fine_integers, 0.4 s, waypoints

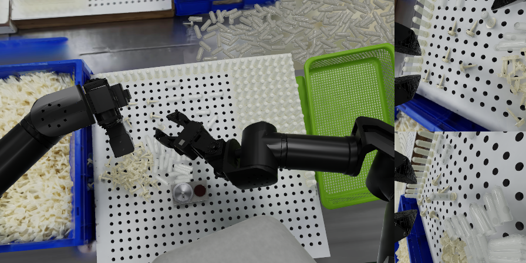R 427 92 91, 52 55 -65, -73 68 0, 40. L 504 217 116, 33 8 -94, -26 97 -1, 29. Camera 188 20 998, 22 -2 -97, -9 -100 0
42662,9210,9078,-9204,21236,4205,3957,50390,21677,11645,-3623,27684,571,2908

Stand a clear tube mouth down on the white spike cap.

done
